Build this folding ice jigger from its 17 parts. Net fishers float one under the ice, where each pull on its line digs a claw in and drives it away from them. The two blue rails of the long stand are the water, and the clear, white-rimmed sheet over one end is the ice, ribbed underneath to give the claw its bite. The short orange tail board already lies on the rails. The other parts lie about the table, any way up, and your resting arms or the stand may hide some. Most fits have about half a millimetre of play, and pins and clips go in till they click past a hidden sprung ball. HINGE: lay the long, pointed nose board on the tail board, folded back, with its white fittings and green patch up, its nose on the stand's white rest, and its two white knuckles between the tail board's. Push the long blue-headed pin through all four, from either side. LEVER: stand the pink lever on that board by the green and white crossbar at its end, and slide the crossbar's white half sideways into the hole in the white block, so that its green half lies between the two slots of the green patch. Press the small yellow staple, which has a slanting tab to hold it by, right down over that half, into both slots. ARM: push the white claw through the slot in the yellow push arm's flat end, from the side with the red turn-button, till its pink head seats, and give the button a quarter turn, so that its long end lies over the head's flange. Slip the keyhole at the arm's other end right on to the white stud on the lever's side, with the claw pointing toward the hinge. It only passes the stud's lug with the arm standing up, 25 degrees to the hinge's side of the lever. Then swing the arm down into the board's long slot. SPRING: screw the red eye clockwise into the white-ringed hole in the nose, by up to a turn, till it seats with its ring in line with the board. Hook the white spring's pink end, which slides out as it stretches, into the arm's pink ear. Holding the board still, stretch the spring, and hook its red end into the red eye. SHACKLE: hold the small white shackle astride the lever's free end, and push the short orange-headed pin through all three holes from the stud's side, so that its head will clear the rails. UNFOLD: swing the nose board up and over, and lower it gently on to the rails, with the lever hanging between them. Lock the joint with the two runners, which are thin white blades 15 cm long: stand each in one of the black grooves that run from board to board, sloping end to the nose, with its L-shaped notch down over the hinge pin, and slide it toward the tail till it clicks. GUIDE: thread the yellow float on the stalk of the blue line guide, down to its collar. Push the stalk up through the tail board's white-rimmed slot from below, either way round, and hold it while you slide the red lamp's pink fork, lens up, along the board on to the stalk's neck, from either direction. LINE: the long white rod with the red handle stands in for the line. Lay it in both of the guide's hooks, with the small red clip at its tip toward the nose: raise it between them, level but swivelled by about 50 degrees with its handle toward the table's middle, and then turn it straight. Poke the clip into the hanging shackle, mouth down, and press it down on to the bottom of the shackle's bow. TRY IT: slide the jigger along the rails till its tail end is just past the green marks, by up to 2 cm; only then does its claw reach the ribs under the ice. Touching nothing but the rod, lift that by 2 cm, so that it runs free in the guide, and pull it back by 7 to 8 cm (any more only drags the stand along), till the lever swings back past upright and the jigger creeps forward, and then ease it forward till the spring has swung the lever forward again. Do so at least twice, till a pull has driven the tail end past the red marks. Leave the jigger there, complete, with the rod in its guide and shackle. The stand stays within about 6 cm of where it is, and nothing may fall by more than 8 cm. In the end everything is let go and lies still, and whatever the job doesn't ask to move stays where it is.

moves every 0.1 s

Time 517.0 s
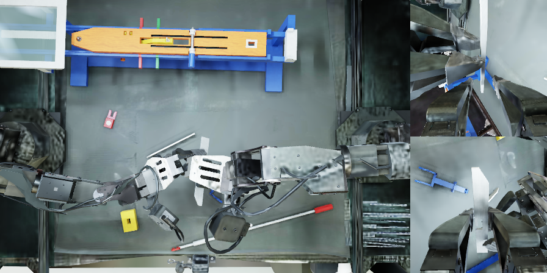C588 R499665233454586478412460525016 L500668246582550527455586478025

hold
hold
L500500500500500500475
L500499501500500500475
L500500500500500500489
hold
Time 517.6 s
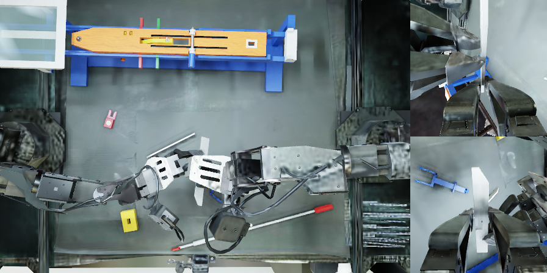C588 R499665233454586478412460525016 L500668246582550527455586478003

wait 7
R500500500500500500520
R500501500500500500520
R499500500500500500515
hold
hold
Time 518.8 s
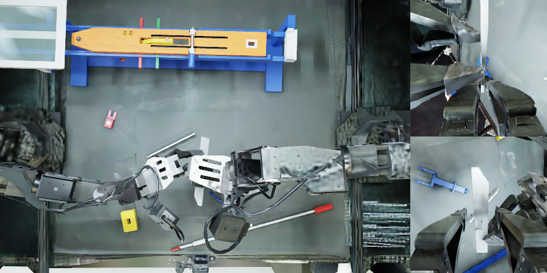C588 R499665233454586478412460525034 L500668246582550527455586478003

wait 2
R505490503
R511480505
R514472507
R514469509
R509480507
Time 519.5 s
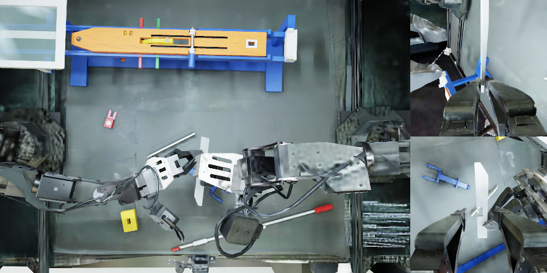C588 R503657234455587478412460525034 L500668246582550527455586478003

R504490505
R501496503
R500499502
R500499502
R500498502
R499498503
hold
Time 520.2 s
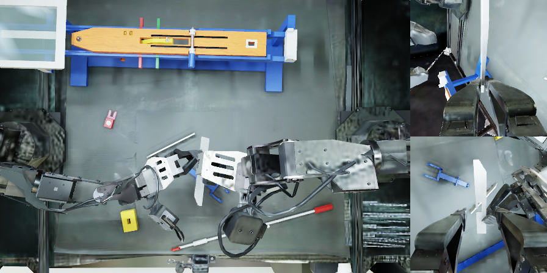C588 R504655235455586478412460525034 L500668246582550527455586478003

hold
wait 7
L492499493494494499498
L483498485489489497498
L479496481486486496498
L478497481486486496498
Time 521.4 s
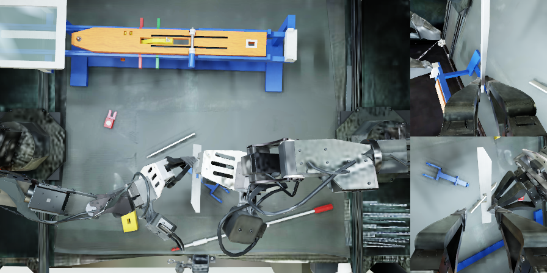C588 R504655235455586478412460525034 L496667242580551531463584460003

L480498489486485496498
L483498491486485496498
L485497493486486496498
L486496494486486495498
L488493494486485494498
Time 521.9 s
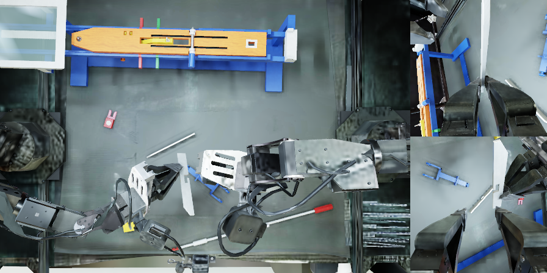C588 R504655235455586478412460525034 L489667238576553538481574435003

L489494494486485494498
L490494495486486495498
L491494496486486494498
L491493497486486494498
L491494498487485494498
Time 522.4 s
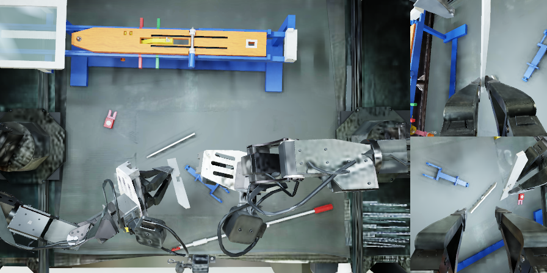C588 R504655235455586478412460525034 L484666237570556544505557418003

L492494498487485494498
L493494498487486494498
L494493500487486493498
L494494500487486493498
L494493500487486493498
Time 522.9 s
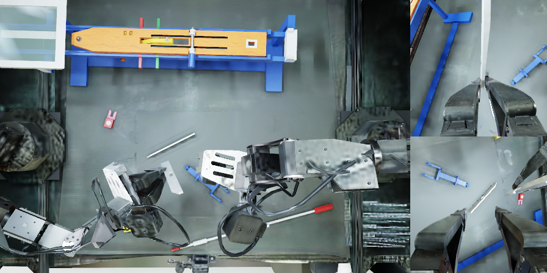C588 R504655235455586478412460525034 L481665238565559548532536412003

L494494501487486494498
L495494501487486493498
L496494503487486493498
L496494504487486493498
L497493506487485493498
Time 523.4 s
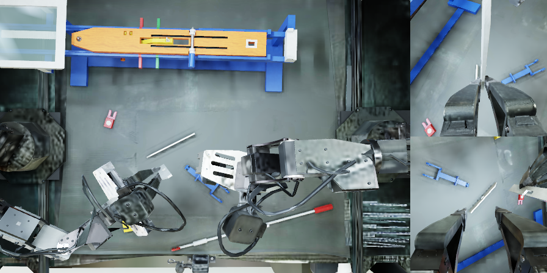C588 R504655235455586478412460525034 L478663238561563549554512417003

L498494509487484493498
L498494511488484493498
L499494511488484494498
L499495511488485494498
L500495512488485493498
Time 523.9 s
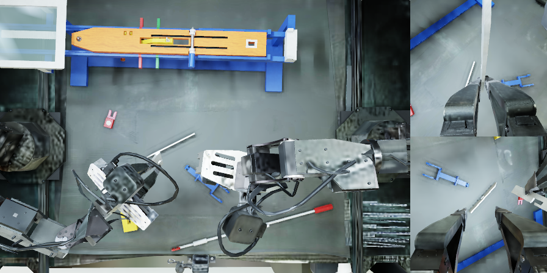C588 R504655235455586478412460525034 L477662241556567549573489433003

L500495513488485493498
L501494513489485493498
L501495513490487494498
L501496511492490496498
L501496510493491496498
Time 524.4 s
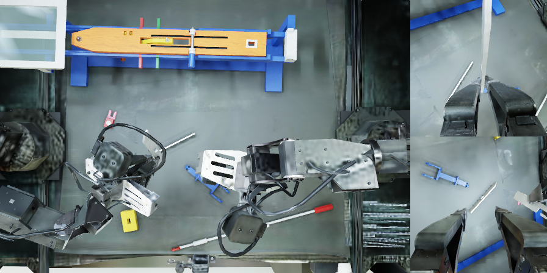C588 R504655235455586478412460525034 L477660245552570549583471453003

L502496510493490496498
L502497510493490495498
L502497509496494497498
L502498506498498499498
L502498504
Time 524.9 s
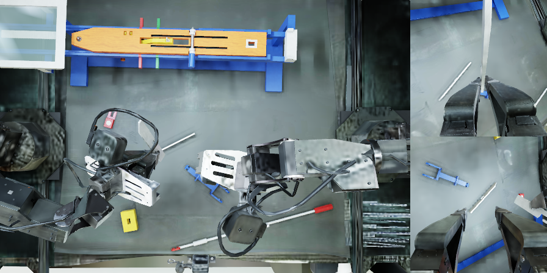C588 R504655235454586478412460525034 L477660247550572548586464464003

L502498503
L501498504
L502498504
L501498503
L501498502
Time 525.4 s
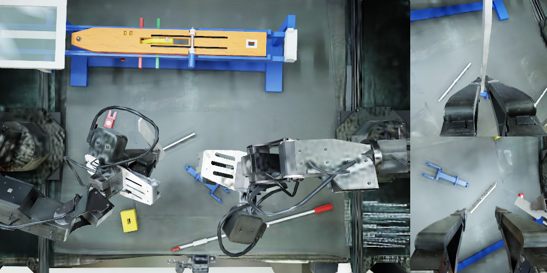C588 R504655235454586478412460525034 L477659248550572548586463465003

hold
hold
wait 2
L501499504496494497498
L502498509491488495498
L503498513487484493498
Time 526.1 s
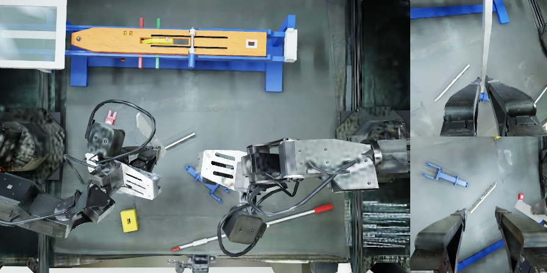C588 R504655235454586478412460525034 L478658250549573548587458473003

L503497515486483493498
L503497515486484493498
L503498515486484492498
L504498515486484492498
L505498516486483492498
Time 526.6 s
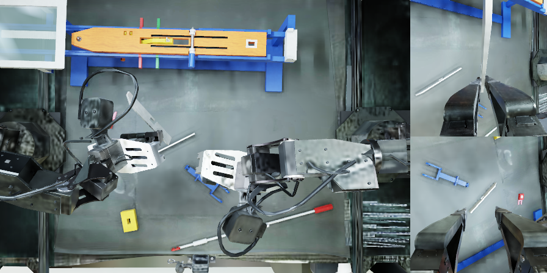C588 R504655235454586478412460525034 L479657258547576545584446505003

L506498516486484493498
L506498517485484493498
L507498518485483493498
L508499519485483493498
L509500518485484493498
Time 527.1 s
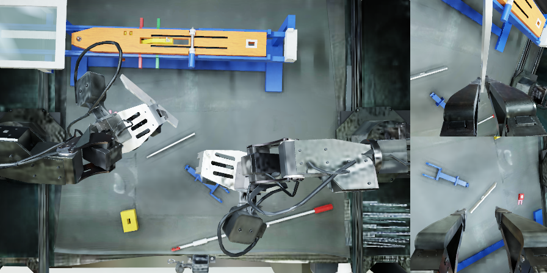C588 R504655235455586478412460525034 L481655267546579540572440536003

L510501519486484493498
L511500520486484493498
L511499522485483493498
L512499522485483493498
L513500523485483493498
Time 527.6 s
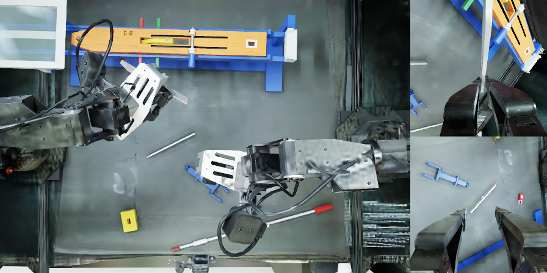C588 R504655235455586478412460525034 L486653278546582535552443564003

L513500524484484493498
L515499524484484493498
L515498526484484493498
L516498527484484492498
L518498529484483492498
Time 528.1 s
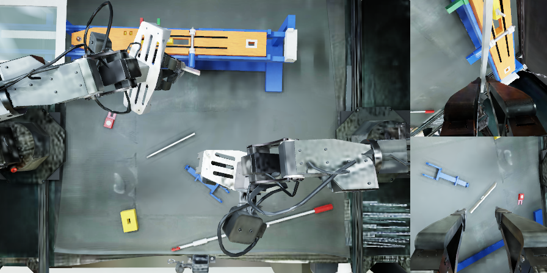C588 R504655235455586478412460525034 L491652290547583529528455585003

L520497531484483492498
L521498532485485493498
L520498531486487494498
L519498528488489495498
L515502519491492496498
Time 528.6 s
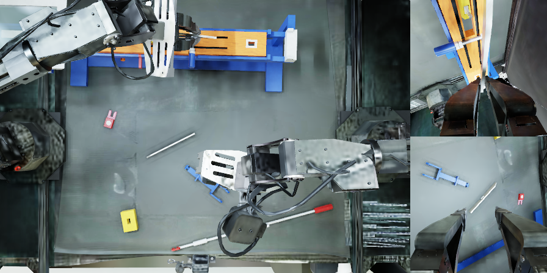C588 R504655235455586478412460525034 L499651305549584524507469595003

L512506514492493497498
L508508505495496498498
L505509501497498498498
R499502504501505497500 L503505498498499498498
R498502507502509494500 L501506496497499499498
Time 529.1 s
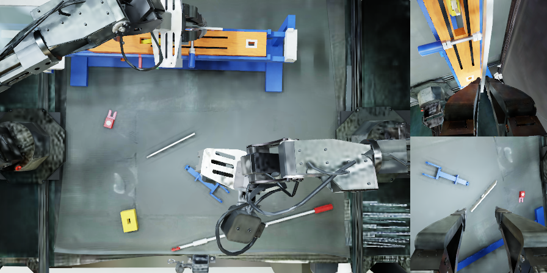C588 R504655237455587481412462529034 L501653309551583523503472596003

R497503508503510492500 L500505496497499500498
R498502504502506495500 L500506497497499500498
R498502503502505496500 L499505498
R497502504503508495500 L499504497497499500498
R497503504503509493500 L499503498
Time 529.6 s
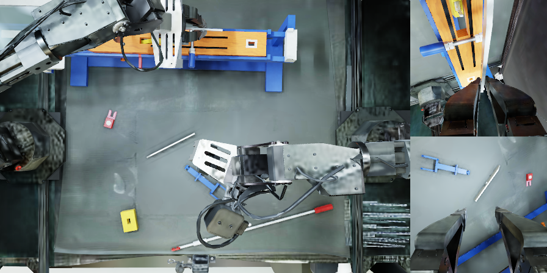C588 R503655240461591490415468541034 L501654308551583522503473596003

R497501503503507494500 L500503497
R498502501502503497500 L500503498
R499501498
R499500497
R499501497
R499501497
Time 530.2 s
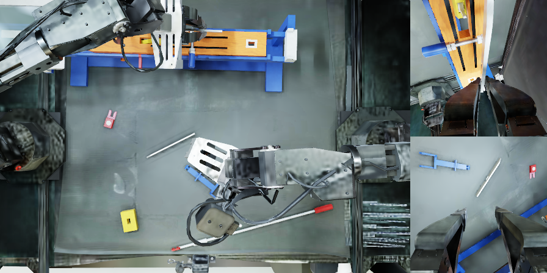C588 R502656241464593493415470544034 L501654308551583521502474597003

R499500497
hold
hold
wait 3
R499501505503507497500
R497501510505514494500
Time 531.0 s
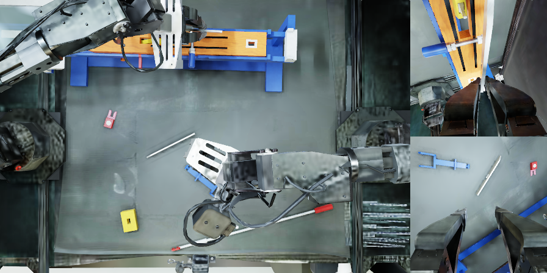C588 R502656242466594497417471548034 L501655308551584521502474597003

R496502514506518493500
R496502514507519493500
R495502515509519494500
R496501515509519495500
R496501515510519496500
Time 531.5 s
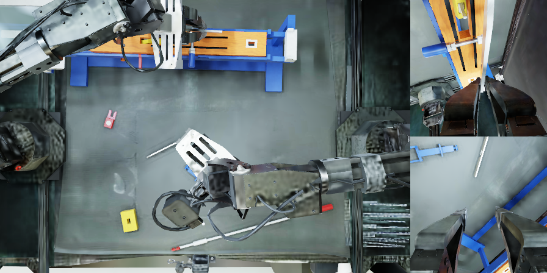C588 R500658248477596517433472569034 L501655308551584521502474597003

R496500515510519497500
R495499515511519499500
R496500515511519500500
R496500515511519501500
R496500515512518502500
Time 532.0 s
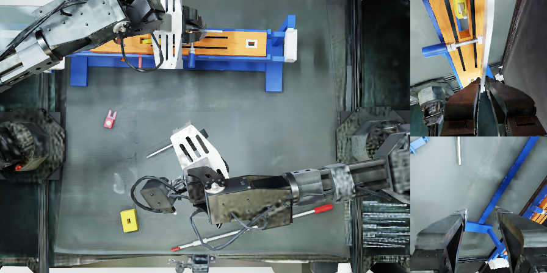C588 R498659253486592537457461581034 L501655308551584521502474597003

R496499516513518503500
R496498516513518504500
R496497516513518506500
R496497515513517506500
R496497515513517507500
